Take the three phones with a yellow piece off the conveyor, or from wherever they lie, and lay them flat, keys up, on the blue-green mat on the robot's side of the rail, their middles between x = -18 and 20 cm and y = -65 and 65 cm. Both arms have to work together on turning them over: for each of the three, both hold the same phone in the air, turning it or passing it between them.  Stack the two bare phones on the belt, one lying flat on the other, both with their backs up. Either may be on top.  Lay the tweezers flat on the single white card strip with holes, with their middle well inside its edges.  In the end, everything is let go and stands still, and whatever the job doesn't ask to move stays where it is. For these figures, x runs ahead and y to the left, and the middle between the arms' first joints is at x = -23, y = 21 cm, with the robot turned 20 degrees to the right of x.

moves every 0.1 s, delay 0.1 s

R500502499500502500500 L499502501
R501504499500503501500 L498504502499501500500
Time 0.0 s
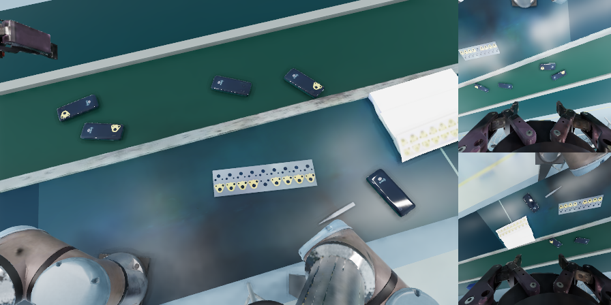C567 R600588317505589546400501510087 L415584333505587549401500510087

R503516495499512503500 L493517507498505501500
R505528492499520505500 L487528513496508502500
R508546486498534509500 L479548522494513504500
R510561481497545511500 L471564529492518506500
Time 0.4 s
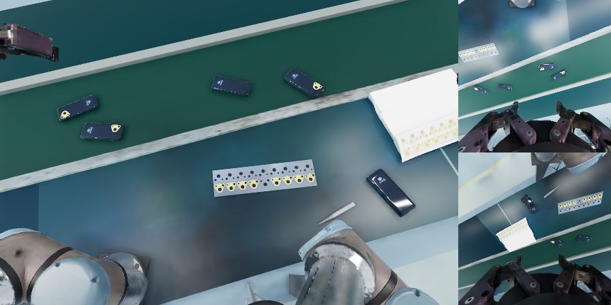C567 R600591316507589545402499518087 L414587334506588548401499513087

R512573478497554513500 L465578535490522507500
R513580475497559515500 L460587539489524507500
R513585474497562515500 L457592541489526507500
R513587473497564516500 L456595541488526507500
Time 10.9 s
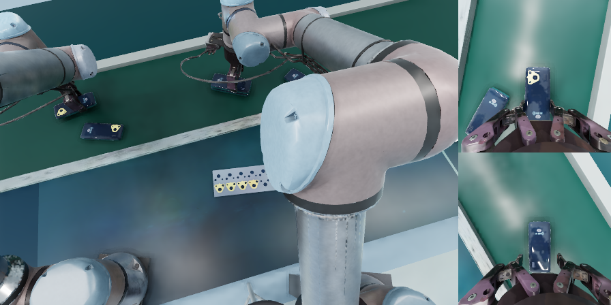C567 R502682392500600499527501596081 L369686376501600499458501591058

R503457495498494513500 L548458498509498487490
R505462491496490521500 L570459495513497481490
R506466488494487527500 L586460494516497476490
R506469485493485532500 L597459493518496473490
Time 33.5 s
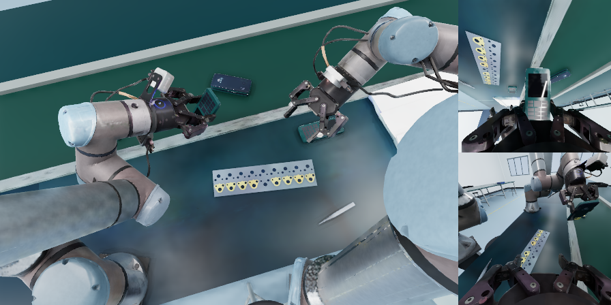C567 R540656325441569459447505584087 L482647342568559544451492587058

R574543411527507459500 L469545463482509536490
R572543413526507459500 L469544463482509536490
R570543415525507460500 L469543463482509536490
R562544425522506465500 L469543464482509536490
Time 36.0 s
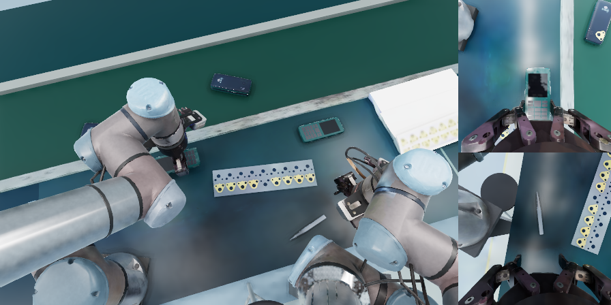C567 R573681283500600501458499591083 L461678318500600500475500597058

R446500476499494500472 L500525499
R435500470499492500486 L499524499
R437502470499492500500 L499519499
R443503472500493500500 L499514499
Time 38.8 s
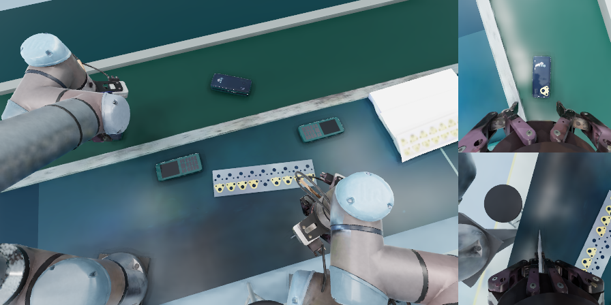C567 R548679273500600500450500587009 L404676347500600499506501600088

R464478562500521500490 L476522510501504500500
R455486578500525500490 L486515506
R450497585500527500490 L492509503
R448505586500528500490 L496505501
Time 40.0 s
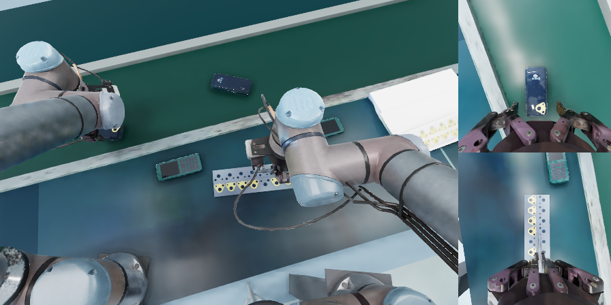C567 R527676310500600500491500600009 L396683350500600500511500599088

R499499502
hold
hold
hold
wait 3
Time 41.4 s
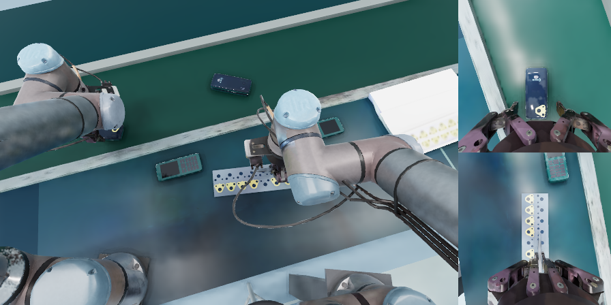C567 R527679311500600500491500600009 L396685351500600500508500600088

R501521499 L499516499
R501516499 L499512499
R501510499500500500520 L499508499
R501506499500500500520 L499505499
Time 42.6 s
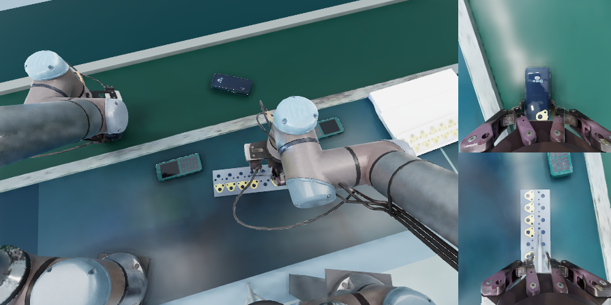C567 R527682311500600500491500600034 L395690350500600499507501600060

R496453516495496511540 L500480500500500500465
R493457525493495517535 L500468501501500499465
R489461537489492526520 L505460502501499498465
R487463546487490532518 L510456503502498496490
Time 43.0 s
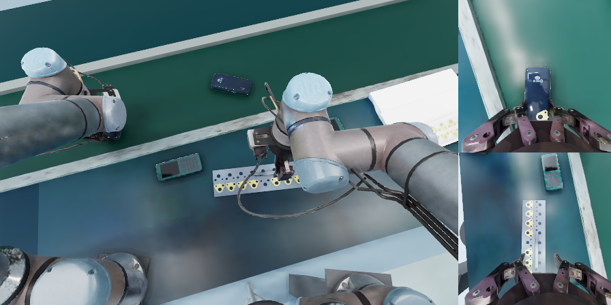C567 R526673313494600497489502599069 L395688350500600499507501600057

R485464553485489537513 L524458505504496490490
R484464557484488540500 L537461506505494485490
R484464560483488542500 L552462508507492479490
R484463561483488543500 L564463509509491475490
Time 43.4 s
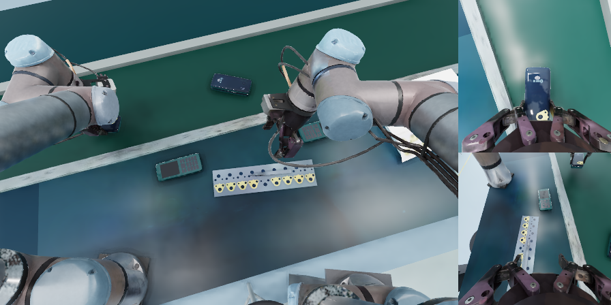C567 R522663326465592482477510597087 L400677351507600502504498600057

R485463562483488543500 L572462510510490472490
R485463562483488543500 L576462510510489470490
R485463562483488543500 L578461511510488469490
R485463562483488543500 L579461511510488468490
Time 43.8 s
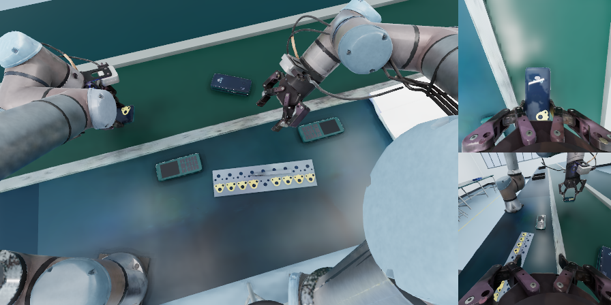C567 R519656338441574467464513592087 L414670352525596509496492600057

R486463562482488543500 L580460510511488468490
R486463562482488543500 L580460510511488468490
R487465559483489541500 L580460510511488468490
R487467557484490539500 L580460509511489467490
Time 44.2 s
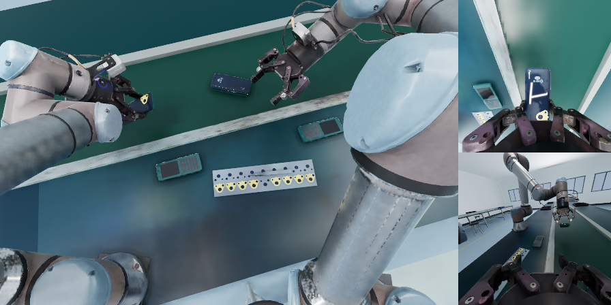C567 R515647353425543451450510586087 L433661355548585521482486597057

R488472547486491533500 L579461509510489467490
R490476539488493527500 L579460508510489467490
R493483527492495519500 L579460508510489467490
R495488518494497513500 L579460507510489468490
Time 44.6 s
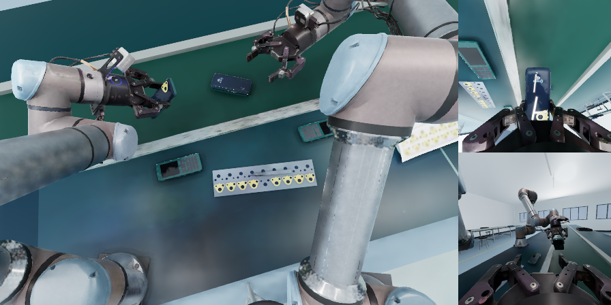C567 R513639367421509440440503580087 L455651358568564535466484593057

R497493510497498508500 L579460507510489468490
R498496505498499504500 L578460507510488468490
R499497502 L578460507511488467490
R499498501 L578460507511488467490
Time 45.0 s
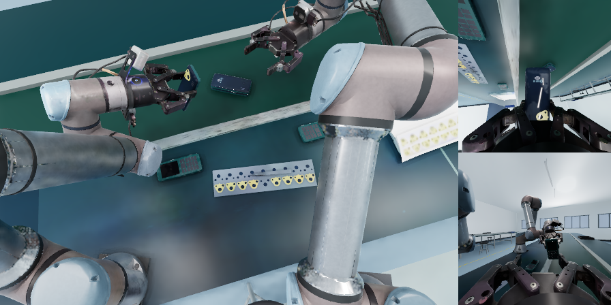C567 R512637371421501438438500579087 L474642361578542547453487588057

L574462507510489468490
L570463507510490469490
L559468505508491474490
L550474504507493478490
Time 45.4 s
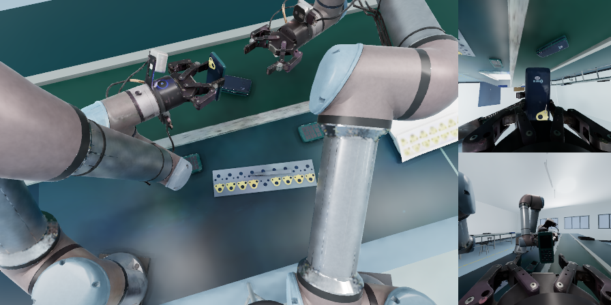C567 R512637371422500438438500578087 L490634362580519557444493582057

L535481503505495484490
L524487502503497489490
L514492501502498494490
L508495501501499497490
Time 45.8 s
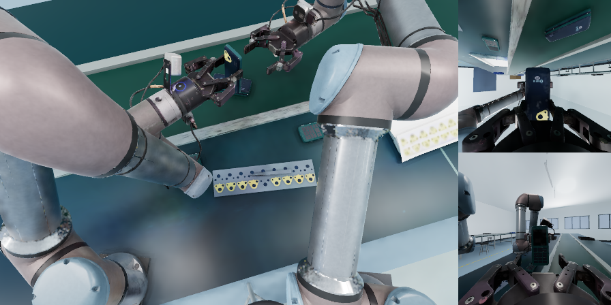C567 R512637371422500438438501578087 L501628363579502562438499579057

L504497501
L503498501
L502499501
hold
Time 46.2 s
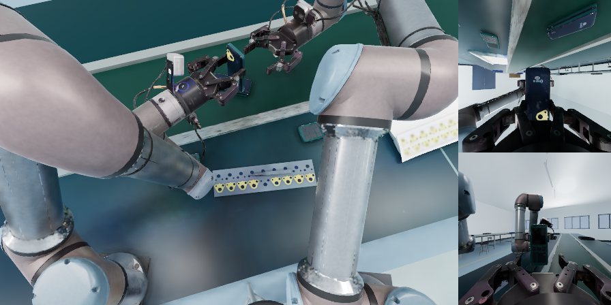C567 R512637371422500438438501578087 L502627363578500562438500578057

hold
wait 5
R496501497
R491503494
R483503488
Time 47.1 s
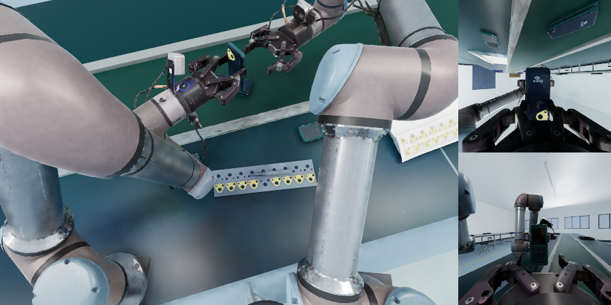C567 R511637371422500438438501578087 L503627363578500562438500578057

R476503483
R473502479
R471501477
R474501479
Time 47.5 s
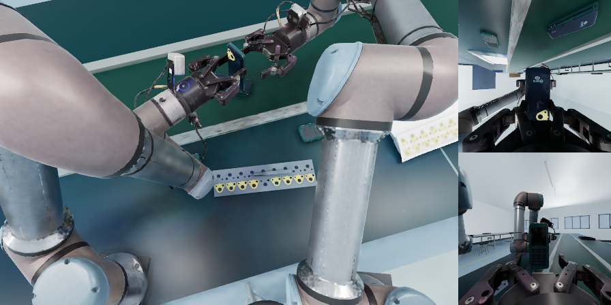C567 R508638368422500438438501578087 L503627363578500562438500578057

R478501482
R484501487
R489501491
R493501495
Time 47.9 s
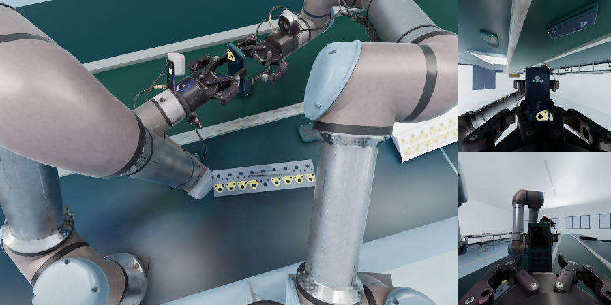C567 R501638363422500438438501578087 L503627363578500562438500578057

R496501497
R497501499
R498501499
R498500499501500501460
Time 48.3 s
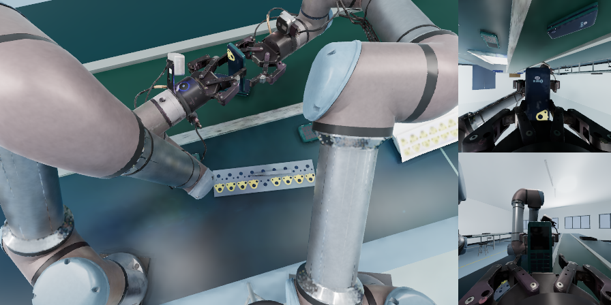C567 R500638362422500438438501578087 L503627363578500562438500578057

R499500500501500501460
R499500500501500501460
hold
R500500500500500500460
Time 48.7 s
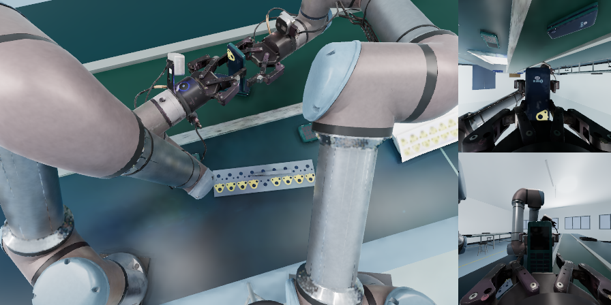C567 R500638362422500438438500578071 L503627363578500562438500578057

R500500500500500500460
R500500500499500500463
R500500500499500500463
R500500500499500500463 L500499499500500500515
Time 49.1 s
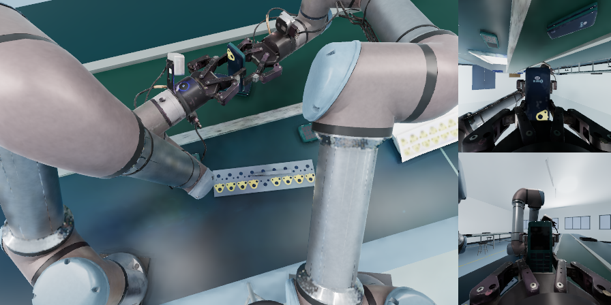C567 R500638362422500438438499578058 L503627363578500562438500578057

L500500499500500500515
R503501502 L498500497500500500531
R505501504 L495500495500500500531
R513501510 L487500489500500500530
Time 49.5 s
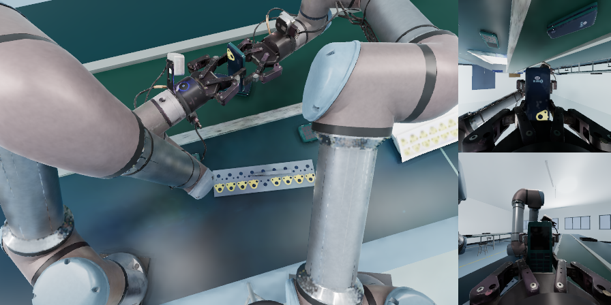C567 R500638362422500438438500578058 L503627363578500563437500578057

R520501516 L480499483500500499516
R528503516502501497490 L470498476500500499506
R534506514503501495490 L462498469
R545514501507503487490 L453498462
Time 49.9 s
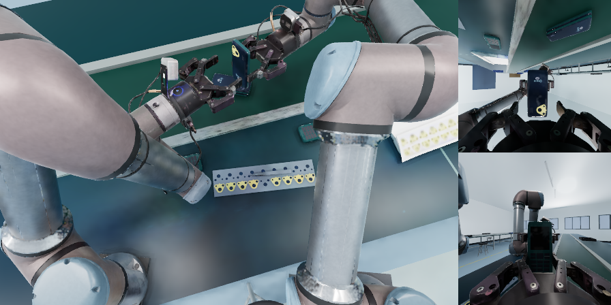C567 R504638365422500438438500578058 L498627360578500562438500578088

R553521489511505480490 L446498456
R566529475516507471490 L446499456
R577536464520508463490 L448499457
R585542458522510458490 L460499466
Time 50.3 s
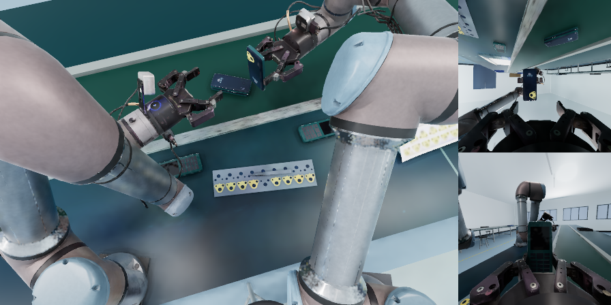C567 R516642363421516441441503580058 L486627350578500562438500578088

R590545454524511455490 L471498475
R593547452524512454490 L482498485
R595547451525512453490 L490498491
R596547451525512453490 L495499496
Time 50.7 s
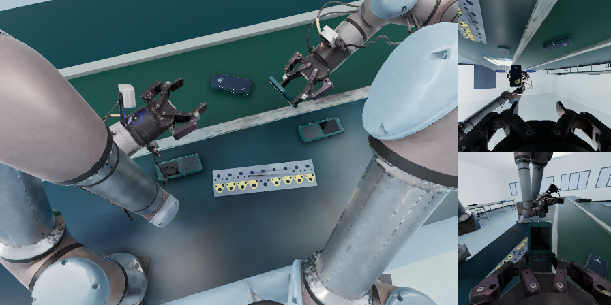C567 R536653352430553453449508586058 L478627344578500562438500578088

R597547451525512452490 L497499498
R598546452525512452490 L498499499
R598545452525512453490
R592541455524512455490
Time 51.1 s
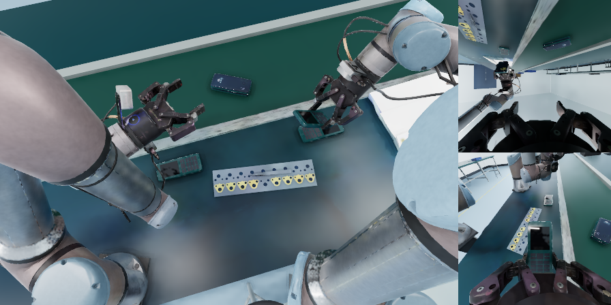C567 R559664339454584473461508592058 L477627343578500562438500578088

R587538457522511458490
R572530464519509465490
R560524470515508471490
R542516479511505480490
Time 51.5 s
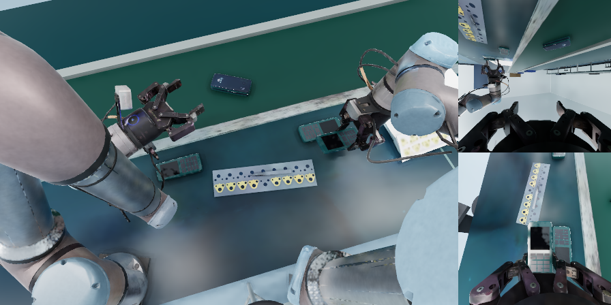C567 R578673330482598490470504595058 L477627343578500562438500578088

R528510486507504486490
R517506492504502492490
R510503495503501495490
R505501498502501497490
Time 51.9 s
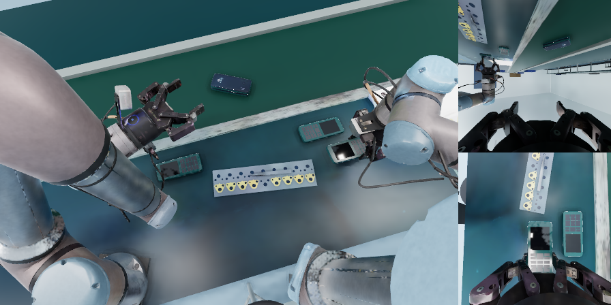C567 R587677325498600499474501597058 L477627343578500562438500578088

R503500499
R502500499
hold
hold
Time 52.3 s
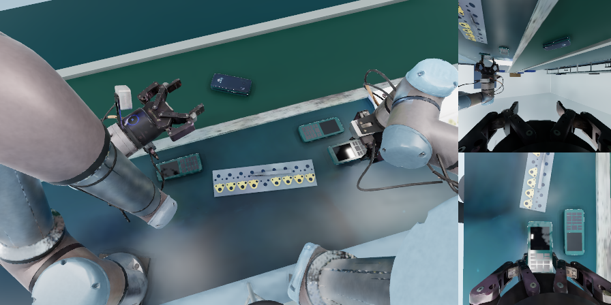C567 R588677324500600500475500597058 L477627343578500562438500578088

hold
hold
hold
hold
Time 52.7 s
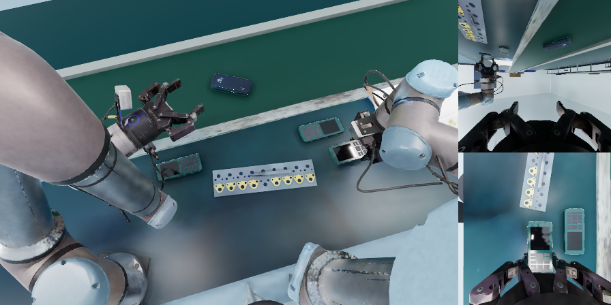C567 R588677324500600501475500597058 L477627343578500562438500578088

hold
R500504500
R500509500
R500517500
R500524500
R500525500
R500525500
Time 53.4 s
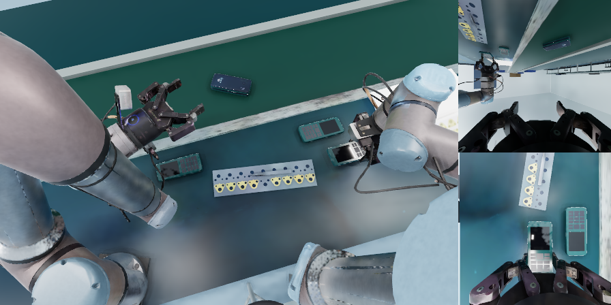C567 R588680324500600501475499597058 L477627343578500562438500578088

R499520500
R499515500
R499510500499499501515
R499506500499499501515
